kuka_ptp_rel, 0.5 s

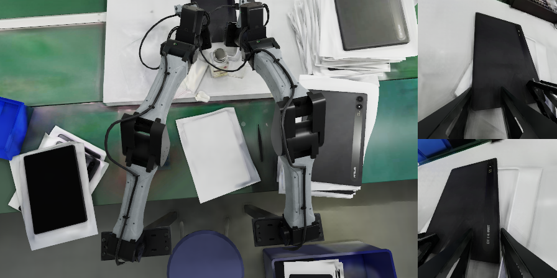R joints 8 146 120 -15 -4 14, 659 -126 49, 74 18 -65, 3 -97 -23, 46. L joints -21 157 144 -31 -3 -24, 650 -8 51, 69 -20 -69, -2 -96 26, 48. Camera 145 1 766, 20 -2 -98, -8 -100 0

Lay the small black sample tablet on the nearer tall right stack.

R: PTP_REL {A1 0.02, A2 -0.09, A3 -0.12, A4 0.06, A5 -0.04, A6 0.02}
R: GRIP(45.4)
L: PTP_REL {A1 0.04, A2 -0.62, A3 -1.47, A4 1.13, A5 0.02, A6 0.09}
L: GRIP(47.4)
